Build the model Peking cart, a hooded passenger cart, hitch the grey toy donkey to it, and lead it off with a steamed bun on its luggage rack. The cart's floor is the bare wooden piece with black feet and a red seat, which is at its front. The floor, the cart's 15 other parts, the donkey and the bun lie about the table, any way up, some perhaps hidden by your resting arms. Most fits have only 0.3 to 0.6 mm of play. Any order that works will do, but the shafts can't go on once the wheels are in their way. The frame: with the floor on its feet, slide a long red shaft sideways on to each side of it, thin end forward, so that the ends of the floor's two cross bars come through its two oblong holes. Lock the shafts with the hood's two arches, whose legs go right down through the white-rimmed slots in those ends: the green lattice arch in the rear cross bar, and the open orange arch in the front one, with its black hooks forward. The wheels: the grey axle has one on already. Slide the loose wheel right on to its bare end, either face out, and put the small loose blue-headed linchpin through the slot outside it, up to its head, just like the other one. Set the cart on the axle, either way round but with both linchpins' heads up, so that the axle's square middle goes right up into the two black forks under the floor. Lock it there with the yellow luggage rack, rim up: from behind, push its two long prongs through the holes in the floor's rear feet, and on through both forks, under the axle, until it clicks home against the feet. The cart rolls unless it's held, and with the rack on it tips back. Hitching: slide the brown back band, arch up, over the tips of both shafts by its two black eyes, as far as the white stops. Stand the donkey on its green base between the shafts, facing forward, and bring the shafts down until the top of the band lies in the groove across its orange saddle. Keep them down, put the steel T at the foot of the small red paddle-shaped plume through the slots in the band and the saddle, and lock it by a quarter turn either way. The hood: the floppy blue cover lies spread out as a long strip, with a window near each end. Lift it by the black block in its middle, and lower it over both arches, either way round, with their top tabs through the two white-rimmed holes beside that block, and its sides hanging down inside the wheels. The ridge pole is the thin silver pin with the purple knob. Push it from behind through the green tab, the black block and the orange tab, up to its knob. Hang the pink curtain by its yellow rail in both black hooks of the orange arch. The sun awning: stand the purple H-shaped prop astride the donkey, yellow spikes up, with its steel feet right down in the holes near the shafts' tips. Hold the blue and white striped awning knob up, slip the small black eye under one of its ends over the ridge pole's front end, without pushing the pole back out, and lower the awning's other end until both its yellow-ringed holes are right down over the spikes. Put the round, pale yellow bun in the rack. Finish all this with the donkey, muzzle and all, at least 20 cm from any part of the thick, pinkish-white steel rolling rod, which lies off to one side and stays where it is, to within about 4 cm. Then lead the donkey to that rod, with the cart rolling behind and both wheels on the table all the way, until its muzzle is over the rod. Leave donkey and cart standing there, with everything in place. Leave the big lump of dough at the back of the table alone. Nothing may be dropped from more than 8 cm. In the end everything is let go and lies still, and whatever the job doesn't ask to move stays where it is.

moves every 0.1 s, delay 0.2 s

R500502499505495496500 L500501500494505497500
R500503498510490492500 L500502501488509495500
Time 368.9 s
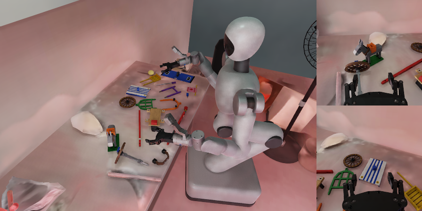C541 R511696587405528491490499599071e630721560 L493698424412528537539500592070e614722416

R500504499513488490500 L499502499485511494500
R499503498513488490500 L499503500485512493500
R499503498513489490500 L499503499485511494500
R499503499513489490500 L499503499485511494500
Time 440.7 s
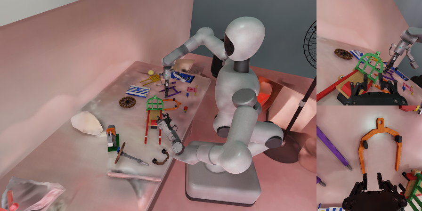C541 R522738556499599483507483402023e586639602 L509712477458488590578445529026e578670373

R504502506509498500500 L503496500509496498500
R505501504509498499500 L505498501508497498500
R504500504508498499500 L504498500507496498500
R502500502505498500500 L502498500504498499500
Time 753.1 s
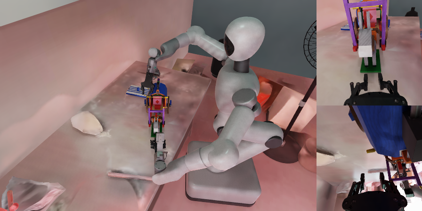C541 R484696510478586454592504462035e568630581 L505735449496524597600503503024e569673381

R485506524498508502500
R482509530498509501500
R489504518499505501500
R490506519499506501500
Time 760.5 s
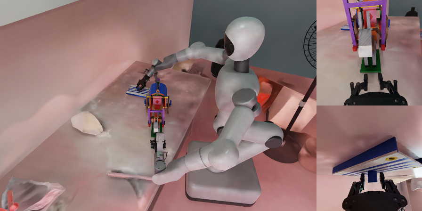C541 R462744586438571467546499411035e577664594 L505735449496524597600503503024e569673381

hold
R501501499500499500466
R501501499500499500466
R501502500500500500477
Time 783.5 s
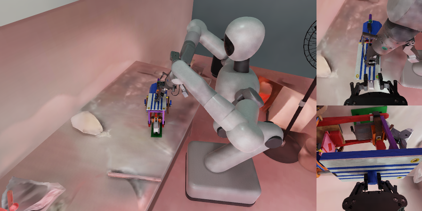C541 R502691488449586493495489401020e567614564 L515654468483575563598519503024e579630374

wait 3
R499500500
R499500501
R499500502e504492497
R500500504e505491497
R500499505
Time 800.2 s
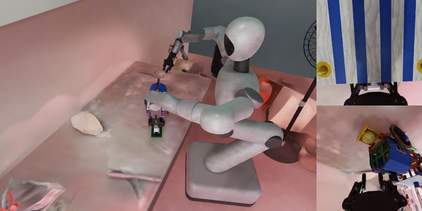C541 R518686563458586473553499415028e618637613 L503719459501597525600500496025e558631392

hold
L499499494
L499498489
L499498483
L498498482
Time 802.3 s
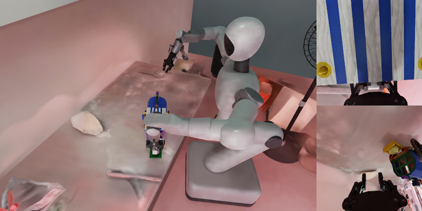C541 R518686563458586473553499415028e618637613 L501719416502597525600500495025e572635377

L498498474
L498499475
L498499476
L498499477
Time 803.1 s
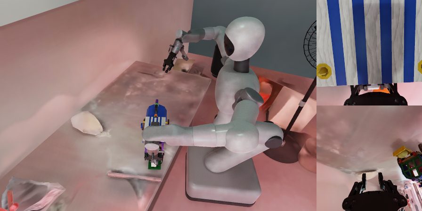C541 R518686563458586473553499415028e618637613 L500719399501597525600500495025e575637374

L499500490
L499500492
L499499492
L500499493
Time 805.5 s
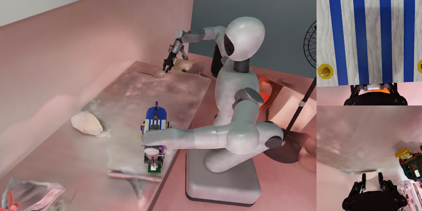C541 R518686563458586473553499415028e618637613 L499718395500596526600501496033e575638374

L502503498
L502503498
L502501499
L502500500
L502496502
L502494503
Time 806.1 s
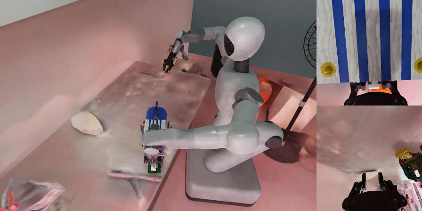C541 R518686563458586473553499415028e618637613 L499718395500597526600501496033e575637374

L501486507
L501480511
L501475515
L502474515
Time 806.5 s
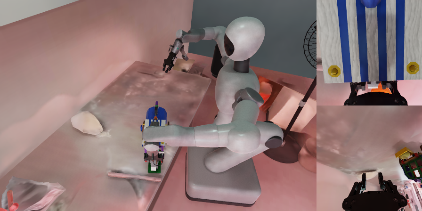C541 R518686563458586473553499415028e618637613 L499712398500596526600501496033e576635374

L501484508
L501496501
L503503498
L502502499
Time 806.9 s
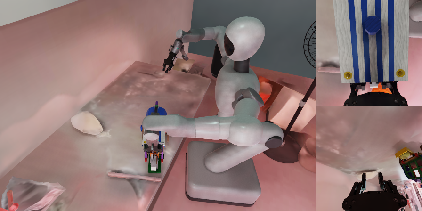C541 R518686563458586473553499415028e618637613 L499705402500597526600501496033e576630376

L501502499
L502502499
L502502499
L501502498
L501502498
L501502498
L502502499
L502502499
L502502499
L502497498499498501500
L502493497499496503500
L502488496500492508500
L503487495500490510500e532518478
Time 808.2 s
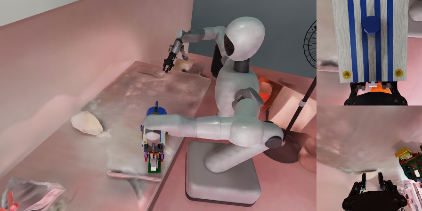C541 R518686563458586473553499415028e618637613 L500704402498597525600503499033e580631374

L507487493501489512500e539529476
L510487492502488513500
L511490489501488513500
L510492491501490511500
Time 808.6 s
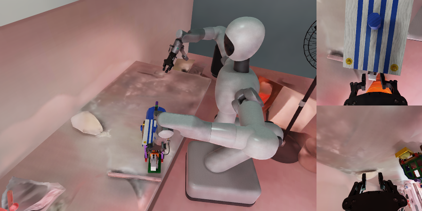C541 R518686563458586473553499415028e618637613 L502699398478595523597519515033e592639367

L509494493501493509500
L505496495501496505500
L505498496501497503500
L505499495500496504500
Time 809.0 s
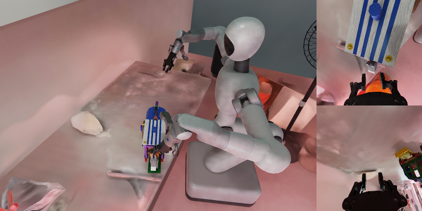C541 R518686563458586473553499415028e618637613 L505697395464591521592530526033e604650362

L505500495500496504500
L505500496500497503500
L505499496500497503500
L504499496500497503500
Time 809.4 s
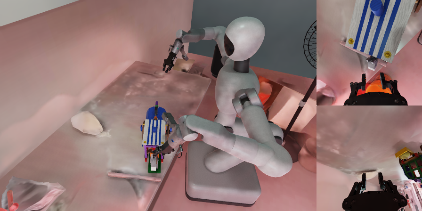C541 R518686563458586473553499415028e618637613 L507696393458589518588535531033e608656362

L503500496501498502500e509503500
L502500498e506498500
L502503499
L501502500
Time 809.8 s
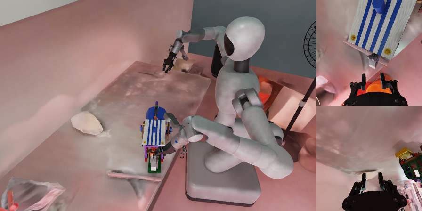C541 R518686563458586473553499415028e618637613 L507695391455587518586538534033e611659362

hold
hold
hold
hold
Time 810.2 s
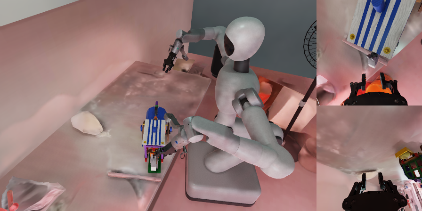C541 R518686563458586473553499415028e618637613 L508696391455587518586538534033e612658362

hold
hold
hold
hold
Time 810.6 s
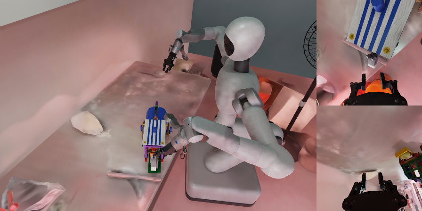C541 R518686563458586473553499415028e618637613 L508696391455588518586537534033e612658362

hold
hold
hold
hold
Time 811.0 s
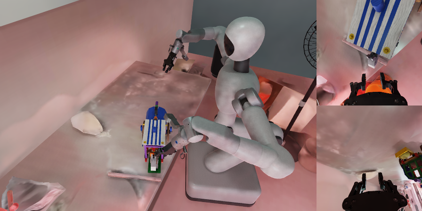C541 R518686563458586473553499415028e618637613 L508696391455588518586537534033e612658362

hold
hold
hold
hold
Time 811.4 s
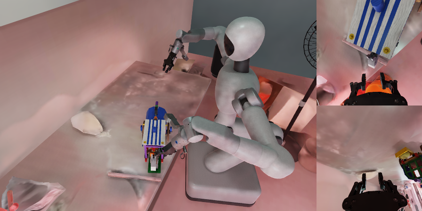C541 R518686563458586473553499415028e618637613 L508696391455588518586537534033e612658362

done
